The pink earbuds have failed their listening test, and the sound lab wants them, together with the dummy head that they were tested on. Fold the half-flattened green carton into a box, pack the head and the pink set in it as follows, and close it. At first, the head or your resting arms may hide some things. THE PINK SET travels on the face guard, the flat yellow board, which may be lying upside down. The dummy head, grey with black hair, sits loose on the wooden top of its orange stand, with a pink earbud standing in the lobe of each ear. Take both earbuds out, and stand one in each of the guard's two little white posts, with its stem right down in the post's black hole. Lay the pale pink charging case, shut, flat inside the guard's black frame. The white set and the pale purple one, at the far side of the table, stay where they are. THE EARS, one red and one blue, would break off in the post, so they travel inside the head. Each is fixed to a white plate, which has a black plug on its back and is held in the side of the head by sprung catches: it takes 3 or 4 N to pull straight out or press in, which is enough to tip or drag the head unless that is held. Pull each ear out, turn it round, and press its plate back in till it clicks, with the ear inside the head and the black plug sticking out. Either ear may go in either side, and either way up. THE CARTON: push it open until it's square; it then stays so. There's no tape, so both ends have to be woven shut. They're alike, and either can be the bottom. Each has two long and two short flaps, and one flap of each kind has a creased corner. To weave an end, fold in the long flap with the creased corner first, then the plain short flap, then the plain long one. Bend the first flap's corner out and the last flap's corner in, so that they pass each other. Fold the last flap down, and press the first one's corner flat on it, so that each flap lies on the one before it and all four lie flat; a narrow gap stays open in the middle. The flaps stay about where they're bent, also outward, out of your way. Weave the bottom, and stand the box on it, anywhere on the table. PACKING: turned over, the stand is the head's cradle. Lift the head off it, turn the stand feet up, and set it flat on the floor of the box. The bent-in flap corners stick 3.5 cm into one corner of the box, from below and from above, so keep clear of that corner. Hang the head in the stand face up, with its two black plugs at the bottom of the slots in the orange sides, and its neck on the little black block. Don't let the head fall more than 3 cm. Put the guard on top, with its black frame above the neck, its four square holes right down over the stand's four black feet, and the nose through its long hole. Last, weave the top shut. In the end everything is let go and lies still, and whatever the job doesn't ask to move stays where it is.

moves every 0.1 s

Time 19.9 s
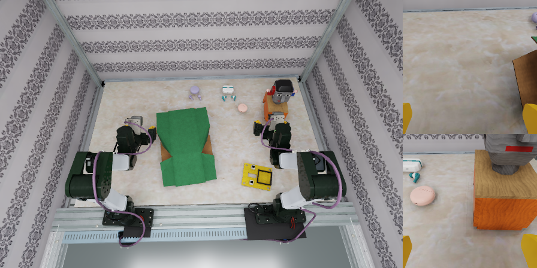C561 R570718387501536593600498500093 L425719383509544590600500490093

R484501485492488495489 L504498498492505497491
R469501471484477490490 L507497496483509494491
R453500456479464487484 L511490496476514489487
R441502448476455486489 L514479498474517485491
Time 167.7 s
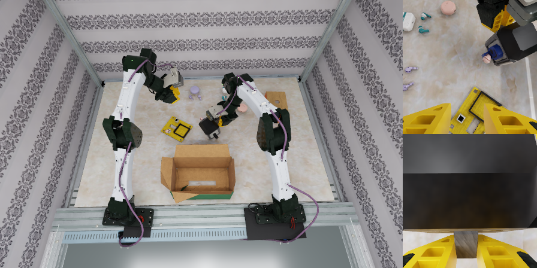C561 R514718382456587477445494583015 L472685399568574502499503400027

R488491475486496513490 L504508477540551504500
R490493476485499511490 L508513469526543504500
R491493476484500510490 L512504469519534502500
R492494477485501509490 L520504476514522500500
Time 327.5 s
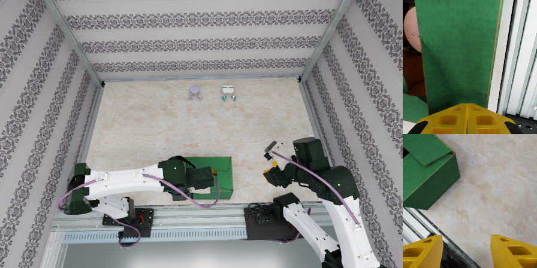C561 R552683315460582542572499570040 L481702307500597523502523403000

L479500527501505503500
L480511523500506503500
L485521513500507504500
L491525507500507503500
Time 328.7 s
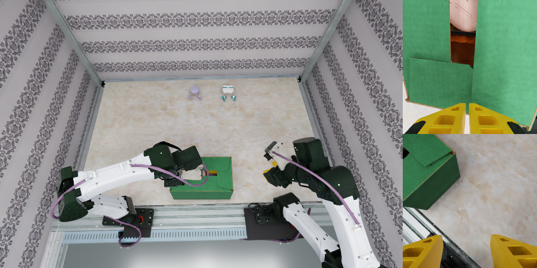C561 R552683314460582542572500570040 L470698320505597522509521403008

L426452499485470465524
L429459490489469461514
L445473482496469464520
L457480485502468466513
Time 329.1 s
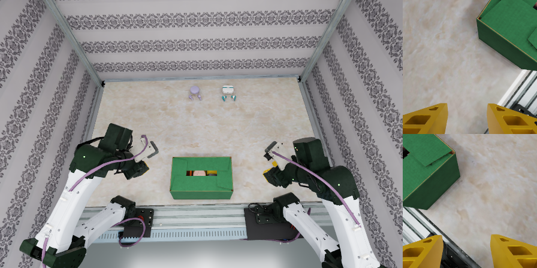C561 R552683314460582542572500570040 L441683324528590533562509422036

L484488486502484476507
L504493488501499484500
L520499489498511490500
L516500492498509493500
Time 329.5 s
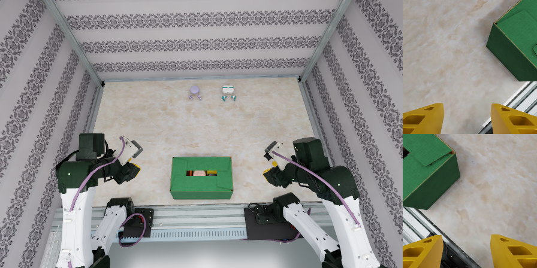C561 R552683314460582542572500570040 L436680322534584542573504432039

L513501494497507494500
L511501494497506495500
L509501495498505496500
L506502497498503497500
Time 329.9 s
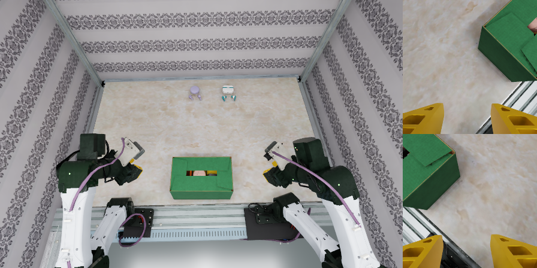C561 R552683314460582542572500570040 L439680320540583539569501428039

L503502499
hold
hold
hold
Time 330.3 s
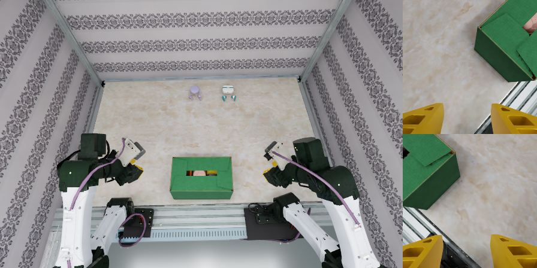C561 R552683314460582542572500570040 L440680320541583538569499427039

hold
hold
hold
hold
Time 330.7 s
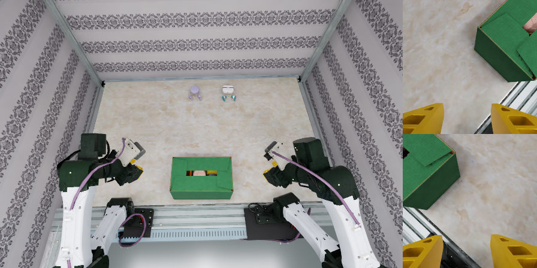C561 R552683314460582542572500570040 L440680320541583537569499427039

hold
hold
hold
hold
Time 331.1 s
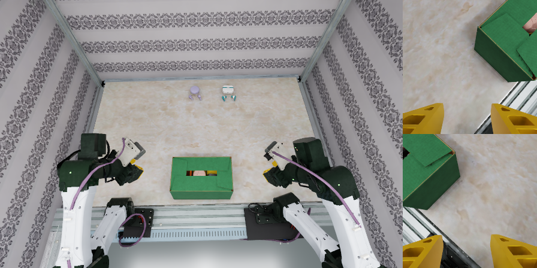C561 R552683314460582542572500570040 L440680320541583537569499427039

hold
hold
hold
hold
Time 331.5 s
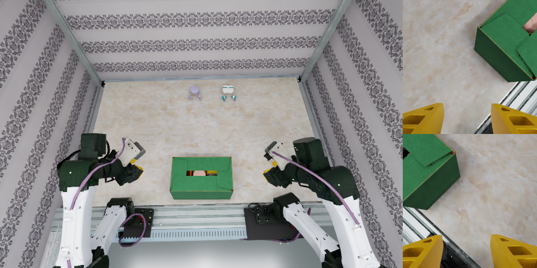C561 R552683314460582542572500570040 L440680320541583537569499427039

done
